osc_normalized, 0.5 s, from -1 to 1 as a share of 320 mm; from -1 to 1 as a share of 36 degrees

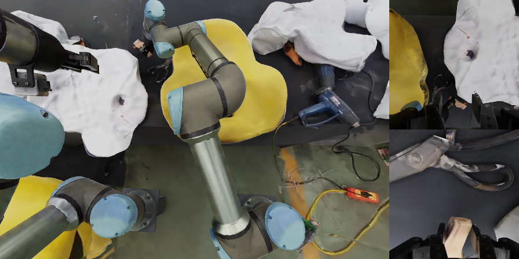R 796 308 63, 24 38 -89, -80 60 4, 38. L 374 315 406, 47 1 -88, 0 100 1, 45. Camera 73 2 750, 36 3 -93, 5 -100 -2

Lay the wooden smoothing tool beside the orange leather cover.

[0.004, 0.003, -0.069, 0.000, 0.000, 0.000, 0.99, 0.000, 0.000, 0.000, 0.000, 0.000, 0.000, -0.02]
